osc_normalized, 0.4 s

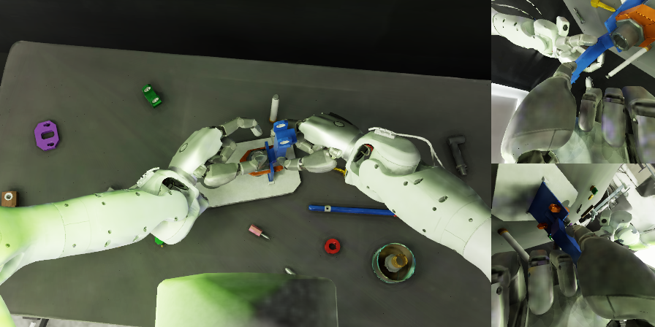R 480 -64 109, -12 72 -69, -99 -17 -1, 24, tips -49 -75 198, -48 -107 197, -29 -73 101, -9 -77 96, 10 -85 87. L 472 -22 164, 16 -90 -40, 98 18 -1, 38, tips -47 73 197, -46 119 196, -23 80 98, -2 81 92, 15 86 84. Camera 175 2 1053, 28 0 -96, 0 -100 0

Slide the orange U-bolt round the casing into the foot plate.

[0.000, 0.000, 0.000, 0.000, 0.000, 0.000, 1.00, 0.000, 0.000, 0.000, 0.000, 0.000, 0.000, 0.000, 0.000, 0.000, 0.000, 0.000, 0.000, 0.000, 0.000, 0.000, 0.011, -0.058, 0.069, -0.208, -0.044, 0.012, 0.15, 0.000, 0.000, 0.000, 0.000, 0.000, 0.000, 0.000, 0.000, 0.000, 0.000, 0.000, 0.000, 0.000, 0.000, 0.000]
